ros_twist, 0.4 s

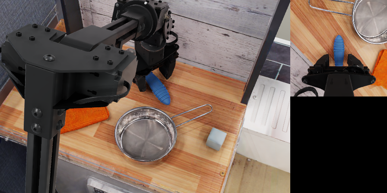R 372 21 25, 0 0 -100, -83 55 0, 43. Camera -1 -129 601, 48 21 -85, 40 -91 0

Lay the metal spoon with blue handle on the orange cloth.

twist: {linear: {x: 0.009, y: 0.003, z: 0.031}, angular: {x: 0.00, y: -0.02, z: 0.02}}
gripper: {position: 0.000}
